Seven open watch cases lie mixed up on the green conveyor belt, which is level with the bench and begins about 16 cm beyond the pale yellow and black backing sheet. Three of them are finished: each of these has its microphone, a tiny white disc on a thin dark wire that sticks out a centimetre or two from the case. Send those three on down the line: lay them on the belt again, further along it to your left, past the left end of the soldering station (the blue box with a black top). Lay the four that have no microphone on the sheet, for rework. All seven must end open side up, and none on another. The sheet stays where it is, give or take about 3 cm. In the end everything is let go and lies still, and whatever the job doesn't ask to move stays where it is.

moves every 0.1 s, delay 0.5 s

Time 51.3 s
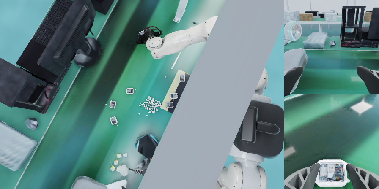C581 R500832401470569566591500542043e587748366 L481771195412526540541500591083e601798189

R511455478
R504470483
R498490494
hold
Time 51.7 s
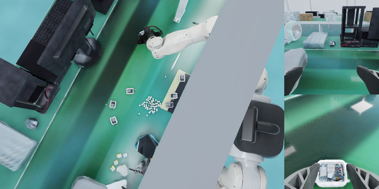C581 R501831400470570565591500542043e588747367 L481771195412526540541500591083e601798189

hold
hold
R499499500501499500490e501500500
R497499500503495501490e504500501
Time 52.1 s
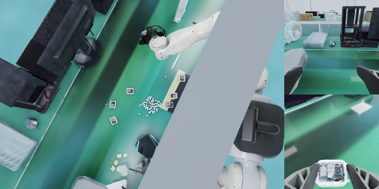C581 R504819394470570565591500542043e593742370 L481771195412526540541500591083e601798189

R496500499504490502490e509499503
R496501497505486503490e514498504
R495502492506482503490e518498504
R496503485507477503490e521497505
R498503476507473503490e524495505
R503506465506470501490e525493504
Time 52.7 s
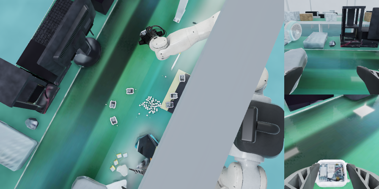C581 R503818395465567565588501547043e595742371 L481771195412526540541500591083e601798189

R508508453505468499490e526491504
R516510444504466498490e526489503
R525512436503465497490e526486502
R536514431502465495490e525484501
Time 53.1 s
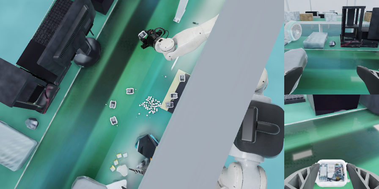C581 R499817390441557557570500571043e602740372 L481771195412526540541500591083e601798189

R545515427501465493490e524483500
R553515429500466492490e522482499
R559513432499468492490e519482498
R562511439499471491490e517482498
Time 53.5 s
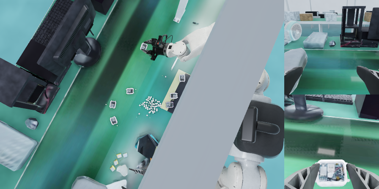C581 R503818369419553526527494596043e613736374 L481771195412526540541500591083e601798189

R561509447499474491490e514483497
R555506456499477492490e511485497
R547504466499482492490e508487498
R536502477499488494490e506490498
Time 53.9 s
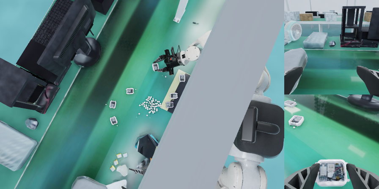C581 R522823339421560484474491596043e622729374 L481771195412526540541500591083e601798189

R521501487500493497490e503494499
R509501494500497499490e501498500
R503500498
hold
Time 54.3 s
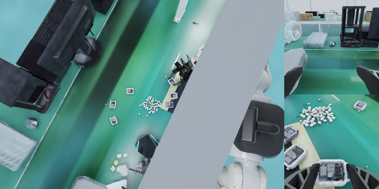C581 R546826319440567457440497580043e627723373 L481771195412526540541500591083e601798189

hold
hold
R501506499
R500512499
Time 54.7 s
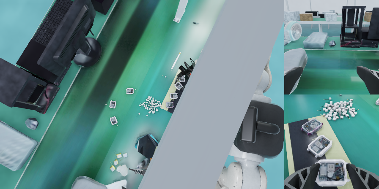C581 R553827314447570452433500574043e629721373 L481771195412526540541500591083e601798189

R500515500
R501511501
R501508501
R501505501500500499514
R501503500500500499513
R500502500500500500510
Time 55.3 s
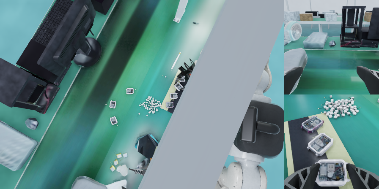C581 R553829314447569451432500574043e628722373 L481771195412526540541500591083e601798189

hold
hold
hold
R502492502
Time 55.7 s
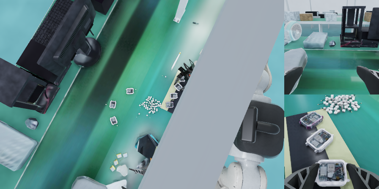C581 R554832314447569451432500574049e626724374 L481771195412526540541500591083e601798189

R504483503
R510470510500501500511
R517462516500500500511
R519459518500500500506
R518459517
R509475510
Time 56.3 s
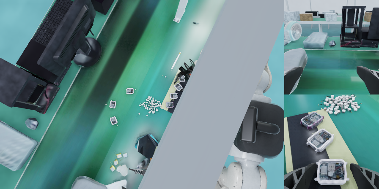C581 R554830315447569451432500574054e628721373 L481771195412526540541500591083e601798189

R501492503
R499498498
hold
hold
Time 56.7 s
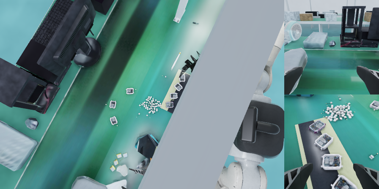C581 R562815321448570451432501574065e638707367 L481771195412526540541500591083e601798189

hold
hold
hold
hold
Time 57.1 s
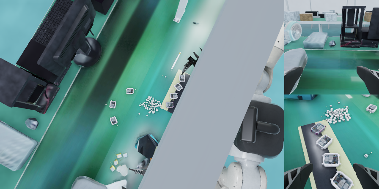C581 R563811323447570451433501574065e641702364 L481771195412526540541500591083e600798189

hold
L498502503e498500500
L492507511501503499500e492500502
L484514523502507497500e483500503
L477519535503509495500e475499504
L474524547502512494500e470498506
L473529558500515493500e465496507
L474532566499517492500e461493508
L477534571496518491500e459490508
L482537572493519491500e457487508
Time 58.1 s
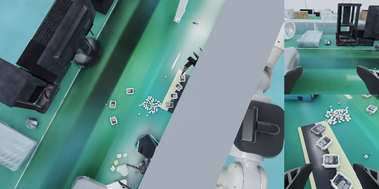C581 R563811323447570451433501574065e642702364 L476775202416528546547496588083e596798190

L488539569490520491500e458484509
L493542560487518491500e459481509
L497541548484517492500e462479508
L500541534482515493500e465477507
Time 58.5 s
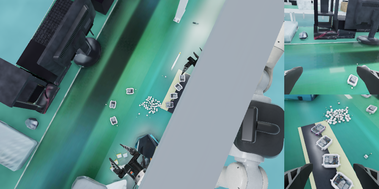C581 R563811323447570451433501574065e642702364 L465788228432537563565491576083e581795193

L499538520482513494500e468477506
L498536507482511495500e472477506
L497530497484508496500e477479504
L497523492486505497500e483483503
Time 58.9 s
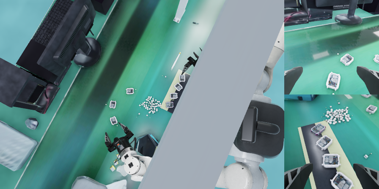C581 R563811323447570451433501574065e642702364 L460804255457556571582492557083e564788196

L497516490489503498500e487487503
L498508493494502498500e492491502
L499503496e496496501
L499501499
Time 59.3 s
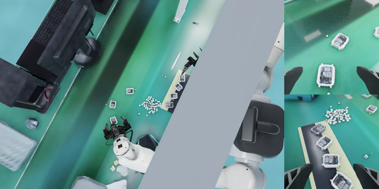C581 R563811323447570451433501574065e642702364 L460820263475576560591497542083e551779199

hold
hold
hold
hold
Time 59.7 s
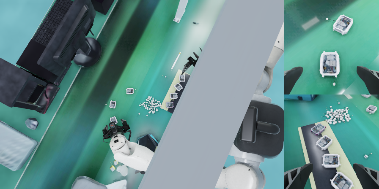C581 R563811323447570451433501574065e642702364 L459825260480584551592499538083e547774199

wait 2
L497512508500500501473
L494524517500500501473
L498520512500500499486
L499509503500499499489
L498504501500499500490
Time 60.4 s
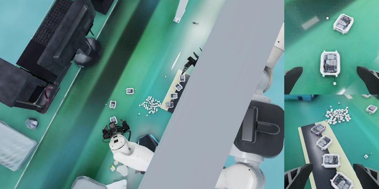C581 R563811323447570451433501574065e642702364 L459826260480584551593499538083e546774200

L500503502500500500460
L500501500500500500460
L500500500500500500466
L500500500500500500466
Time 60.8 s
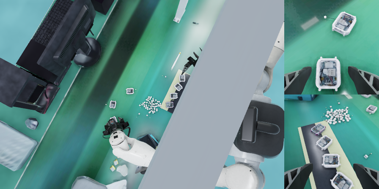C581 R563811323447570451433501574065e642702364 L458832264479584551593500538054e545773205

L500500500500500500466
L499490499
L498481497
L491465487
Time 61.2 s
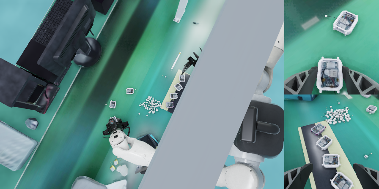C581 R563811323447570451433501574065e642702364 L457833264479584550592500538034e545773205

L487456477
L489471484
L497492497
L502502501
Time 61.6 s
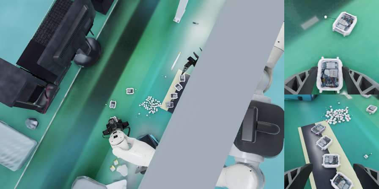C581 R563811323447570451433501574065e642702364 L457831264480584551593500538034e545772205

L502502500
L502502500
L502502500
L502502500
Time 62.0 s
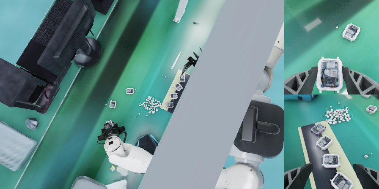C581 R563811323447570451433501574065e642702364 L454818258479584551592501538034e542769200

L502502500
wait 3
L499500500e499499500
L497498500501499501490e499498499
L493495501502498502490e498497497
L490494501502497503490e498496495
L487493501502495504490e497496494
L485493499503494504490e497495493
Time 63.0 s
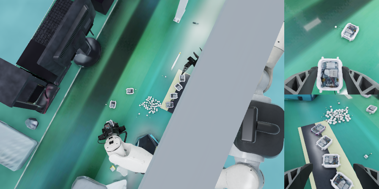C581 R563811323447570451433501574065e642702364 L454819259479584550593500538034e542769200

L485492499503494504490e497495492
L484493496503493504490e497494491
L484494495503492503490e497494490
L484496491502490502490e497493489
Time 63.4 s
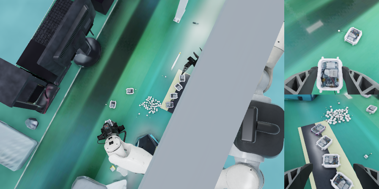C581 R563811323447570451433501574065e642702364 L452817259475582552591501541034e542768199

L485498488502489502490e498494488
L487501485501489501490e499494488
L489503483501489500490e498493488
L490504480500488499490e498493488
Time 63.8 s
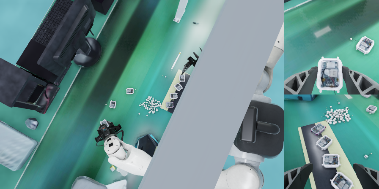C581 R563811323447570451433501574065e642702364 L446815259466577553586504551034e541767195

L492508476499488498490e499493489
L494509476499488497490e499493489
L496511473498488497490e499493489
L498510473497489497490e500494490
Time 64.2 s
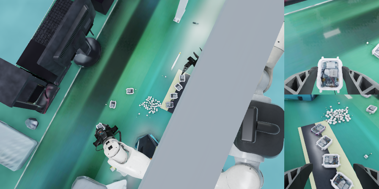C581 R563811323447570451433501574065e642702364 L440816253456575549577502564034e541764190

L500511474497490496490e500495491
L501510477497491496490e500495493
L501509477497492497490e500495493
L501507481498493498490e500496494
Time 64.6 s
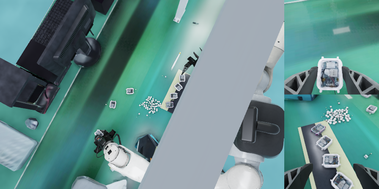C581 R563811323447570451433501574065e642702364 L438820244451578540564500577034e540762185

L501504486498495498490e500497496
L500501493e500498498
L498498497e500499499
L498498498
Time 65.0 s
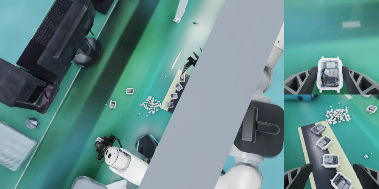C581 R563811323447570451433501574065e642702364 L439826233452582530552499586034e541760182

L498498499
L498498499
L498498499
L499498499
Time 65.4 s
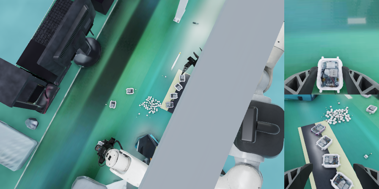C581 R563811323447570451433501574065e642702364 L440828229452584526547500588034e541759180

L499498500
L498498500
L498499499
hold
L499498500
L499498500
L498498500
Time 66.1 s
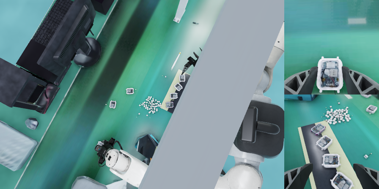C581 R563811323447570451433501574065e642702364 L440828228452584525547500588034e541759180

L498499499
L498499500
L499498500
L499498500
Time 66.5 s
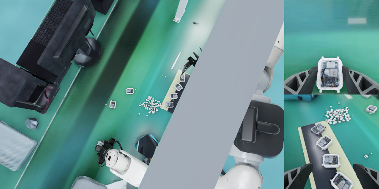C581 R563811323447570451433501574065e642702364 L440828228452584525547500588034e541759180

L498498500
L498498500
L499498500
L499498500
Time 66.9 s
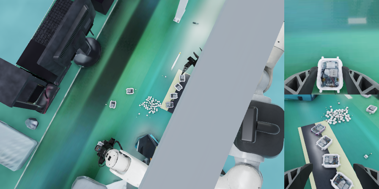C581 R563811323447570451433501574065e642702364 L440828228452584525547500588034e541759180

L498498500
L498499499
L499499500
L499498500
L499498500
L498499500
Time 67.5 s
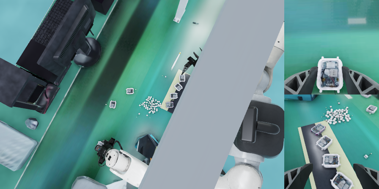C581 R563811323447570451433501574065e642702364 L440828228452584525547500588034e541759180

L498499500
L499498500
L499506500
L498515500
L500516499
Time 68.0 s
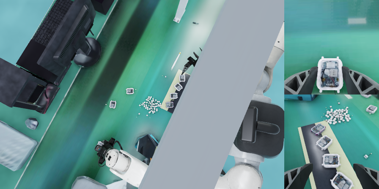C581 R563811323447570451433501574065e642702364 L440828228452584525547500588034e541759180

L500509499
L499503499500499500514
L499501501500500500513
L499500500500500500510
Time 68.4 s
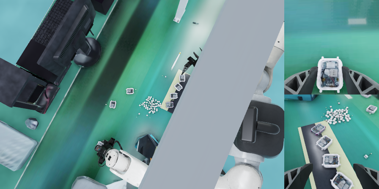C581 R563811323447570451433501574065e642702364 L440829228452584526547500588034e541759180

hold
L498498500
L498498500
L500489499
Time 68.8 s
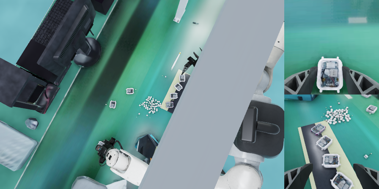C581 R563811323447570451433501574065e642702364 L440833228452584525547500588040e541760182

L501480499
L504467508501500501521
L508459519501500501521e498487488
L505473515501500501510e497489493
L499490504
hold
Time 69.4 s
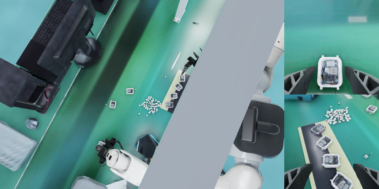C581 R563811323447570451433501574065e642702364 L441831228453585525547500588046e541760181

hold
hold
hold
hold
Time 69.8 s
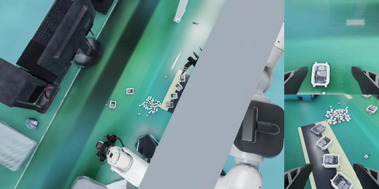C581 R563811323447570451433501574065e642702364 L443820233452584526547499589066e541757177

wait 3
L500500505500500501500e500501502
L498502517500499503500e498504509
L498505535501498505500e497509519
L501509548502497506500e497513528
L504510556502495506500e498515535
L510510561502492505500e500515540
L518509562503491504500e502515543
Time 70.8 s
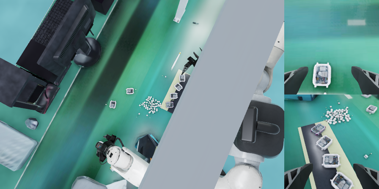C581 R563811323447570451433501574065e642702364 L442820233451583525545501589066e541757179

L524509557503490502500e506514542
L530509552502489500500e508512541
L533508545501489499500e509510538
L532507535501490498500e509508531
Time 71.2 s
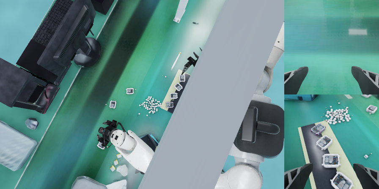C581 R563811323447570451433501574065e642702364 L442822254441578522539503592066e539762191

L527506524501492498500e508505522
L517504513500496498500e505503512
L507503504e503502505
L501502499
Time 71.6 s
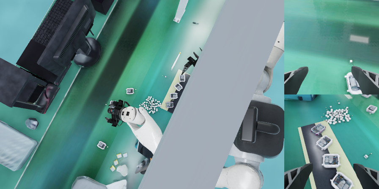C581 R563811323447570451433501574065e642702364 L452824278436575515523501597066e541767208

L501502499
L501502500
L501502500
hold
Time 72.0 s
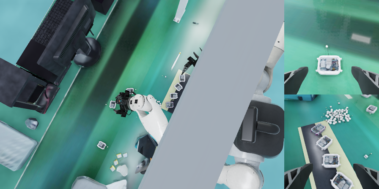C581 R563811323447570451433501574065e642702364 L460825288436577510515500599066e543768217

hold
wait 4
L490512501
L481523502
L484516497
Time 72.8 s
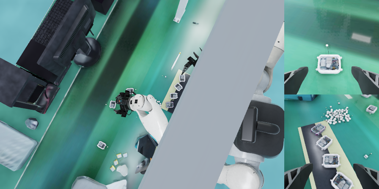C581 R563811323447570451433501574065e642702364 L461826287437577509514500599066e544769218

L491506496499499501489
L494502500500499501489
L497500501500500500460
L498498499500500501460
L498498499500500501460
L499499500500500500460
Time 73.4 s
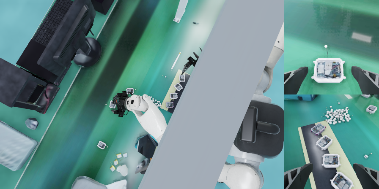C581 R563811323447570451433501574065e642702364 L456833288437577509515500599064e544767223

L500500500500500500460
L499489499
L498480498
L491465489
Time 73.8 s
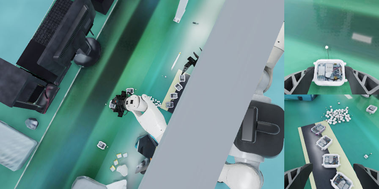C581 R563811323447570451433501574065e642702364 L455833288437577509514500599044e544766223

L486454481
L489468487
L497488500
L501499502
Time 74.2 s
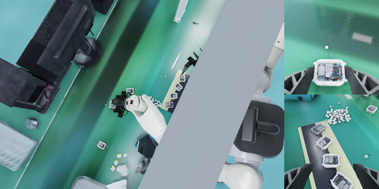C581 R563811323447570451433501574065e642702364 L455831287437577509514500599044e543766222

hold
hold
L492503491500499500490e499498498
L472511466499496500490e495495492
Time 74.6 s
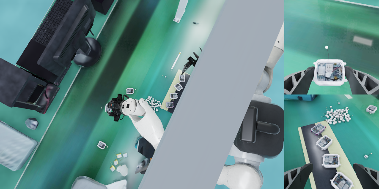C581 R563811323447570451433501574065e642702364 L451819281436577509514500599044e540764215

L450517431499492500490e492490485
L441518404499489500490e490487480
L445515394499488500490e490486479
L458508405499490500490e492487483
L476503436499493501490e495491489
